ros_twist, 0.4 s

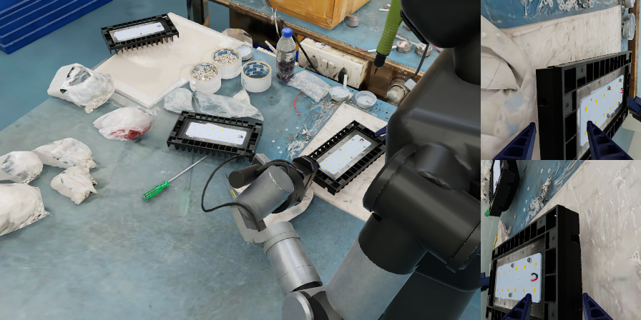R 215 -296 43, 73 52 -44, -10 -56 -82, 42. L 290 -84 40, 5 -85 -52, -9 -53 85, 43. Camera -65 723 1004, 39 -56 -73, -82 -57 0

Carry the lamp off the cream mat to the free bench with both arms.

right_twist: {linear: {x: 0.003, y: 0.015, z: -0.015}, angular: {x: 0.00, y: 0.00, z: 0.00}}
right_gripper: {position: 0.042}
left_twist: {linear: {x: -0.003, y: -0.018, z: -0.015}, angular: {x: -0.01, y: 0.00, z: 0.00}}
left_gripper: {position: 0.042}
